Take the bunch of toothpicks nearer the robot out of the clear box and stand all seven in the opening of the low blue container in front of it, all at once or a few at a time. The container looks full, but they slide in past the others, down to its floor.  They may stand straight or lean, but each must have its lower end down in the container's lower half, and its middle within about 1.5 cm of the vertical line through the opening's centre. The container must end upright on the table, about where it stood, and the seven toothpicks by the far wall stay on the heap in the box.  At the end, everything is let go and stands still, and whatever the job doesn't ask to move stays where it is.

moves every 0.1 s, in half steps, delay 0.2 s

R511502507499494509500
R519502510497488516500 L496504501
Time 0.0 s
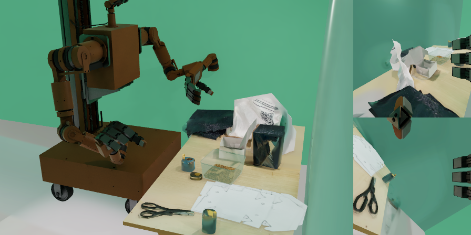C520 R457670618587538469534500594114e371667650 L550667813589536471482467407121e490651869

R522502513496484518500 L496504501
R521502511496486518500 L498502501
R523500511498486518500
R523500511499484520500
R521502511497484520500
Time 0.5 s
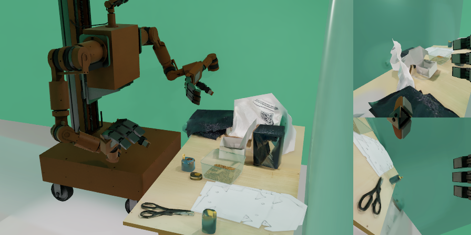C520 R462671621583550477523506597114e365666646 L550667813589536471482467407121e490651869

R521502511496486518500
R521502511496486518500
R513500506500492511500
R513500506500490511500
R520500510497486516500
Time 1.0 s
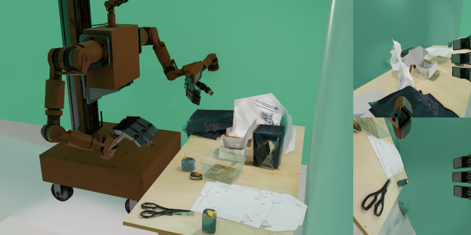C520 R468672625576564486508511599114e357663639 L550667813589536471482467407121e490651869

R523500511496486518500
R512500504497492510500
R512500504500492511500
R519500510498488518500
R523500511496486518500
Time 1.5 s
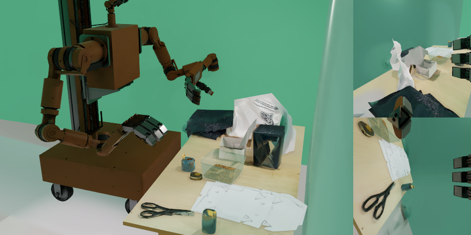C520 R473673628568573492497513599114e353660633 L550667813589536471482467407121e490651869

R512498504499492509500
R513500506500492511500
R520500510497488516500
R523500511496484518500
R522500509497484520500
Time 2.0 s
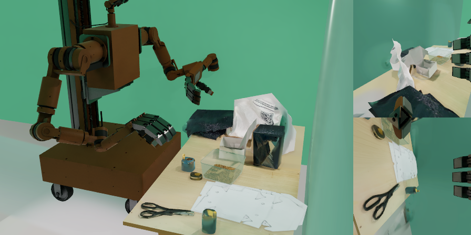C520 R478674631558582497485514598114e350657627 L550667813589536471482467407121e490651869

R525500510499486520500
R525500510498486518500
R513498506499492509500
R515496505500492511500
R520498510498486518500
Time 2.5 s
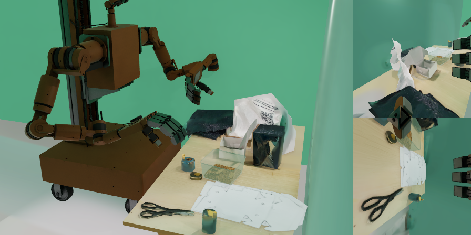C520 R483675634543590502469513594114e348654620 L550667813589536471482467407121e490651869

R524500513496484518500
R515498505499492509500
R515496505500492511500
R520498510497488516500
R524498515498484518500
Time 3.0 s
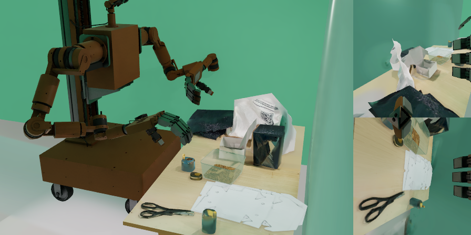C520 R488676637530595503459510591114e348652617 L550667813589536471482467407121e490651869

R515496507500492511500e501504508
R515498505502492510500e500508517
R520500510499488515500
R524498515499484520500
R525498516500484519500
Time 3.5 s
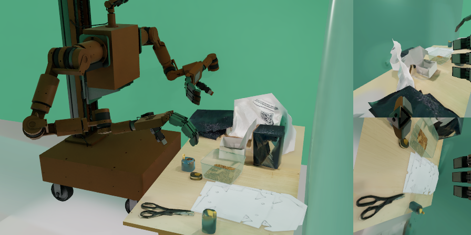C520 R493677638516599503449506586114e351652616 L550667813589536471482467407121e490651869

R526494520504484518500
R526494518502484518500
R524496515500486519500
R525498510499486520500
R527496509498486518500
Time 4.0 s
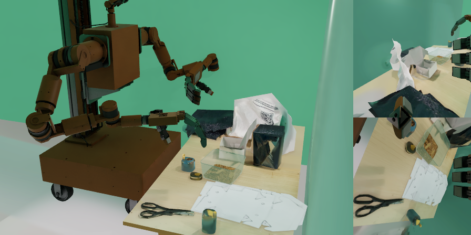C520 R499678643497600502437497577114e363649604 L550667813589536471482467407121e490651869

R527496511498486518500
R528496513500486519500
R526496514500486519500
R517494507500492511500
R516494509500492511500e538486493
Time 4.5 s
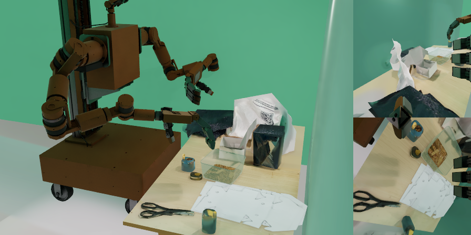C520 R505679647479598498428486568114e384638588 L550667813589536471482467407121e490651869

R521498511497488516500e554478491
R524498519500486519500
R526496518500484519500
R527496516500486519500
R524498519500486519500e566472506
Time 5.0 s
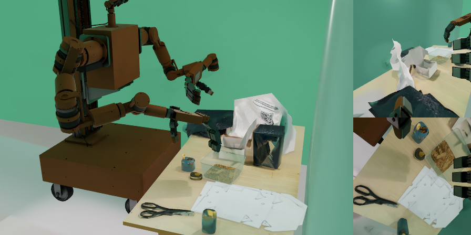C520 R510680649465593492424477561114e399630583 L550667813589536471482467407121e490651869

R517494511500492511500e533502514
R512496515502492510500
R516500515499488515500
R518500515500490517500
R516498515503492514500
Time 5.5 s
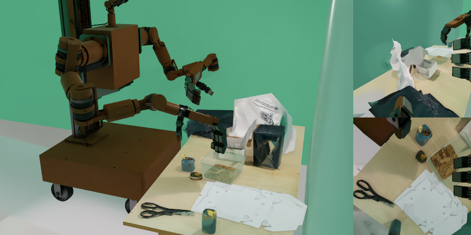C520 R515681651454587485422468553114e413623584 L550667813589536471482467407121e490651869

R514498514500492513500
R512498515500492511500e532516529
R511498513500492511500
R510498511502494510500
R510500509501494508500e521518529
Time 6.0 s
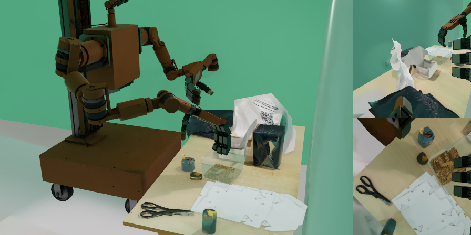C520 R520681654445581480422459547114e423625590 L550667813589536471482467407121e490651869

R509498507500494506500e518524532
R503500509502496506500
R505498507500496506500
R506498506500496506500
R506498506499496504500e512524534
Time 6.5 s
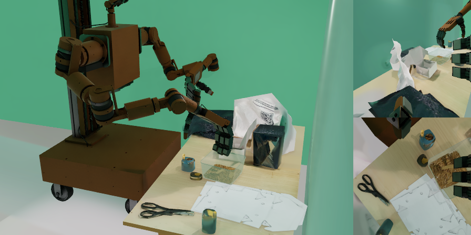C520 R522681655441577476422454543114e429627597 L550667813589536471482467407121e490651869

R506498504499496504500e509532537
R502500506
R502500506501498504500
R504500505499498504500
R504498505e510520533
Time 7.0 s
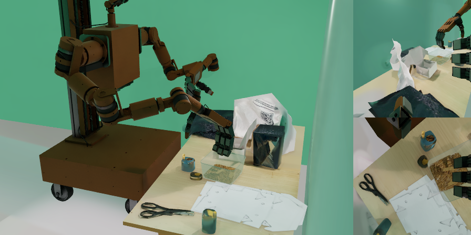C520 R524681657439574474423451541114e433630603 L550667813589536471482467407121e490651869

R505496502501498502500e507526538
R501500504501498504500
R503500503501498504500
R505498502499498504500
R503498503499498504500e513510529
